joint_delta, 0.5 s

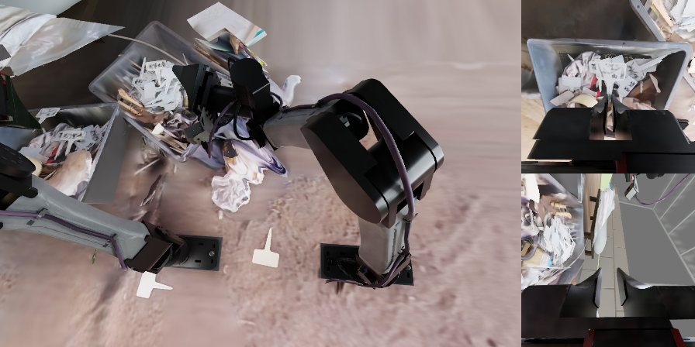R joints 42 121 66 56 -38 -99, 376 214 183, 17 99 1, -17 2 98, 30. L joints 55 117 114 -72 16 48, 266 565 153, 36 4 -93, 8 -100 -2, 7. Camera 40 -7 573, 29 7 -95, 6 -100 -5

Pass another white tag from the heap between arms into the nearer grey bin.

R500500500502500500501 L525526416577468475493
